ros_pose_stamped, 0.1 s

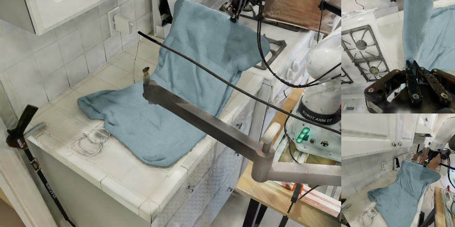R 352 -83 323, 15 -22 -96, 29 94 -17, 9. Camera -23 908 864, 39 -61 -69, -84 -54 0
pose: {position: {x: 0.3523, y: -0.0828, z: 0.3231}, orientation: {x: 0.141, y: 0.981, z: -0.098, w: 0.092}}
gripper: {position: 0.0091}

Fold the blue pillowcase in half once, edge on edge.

pose: {position: {x: 0.3773, y: -0.0280, z: 0.3561}, orientation: {x: 0.134, y: 0.976, z: -0.150, w: 0.079}}
gripper: {position: 0.0004}
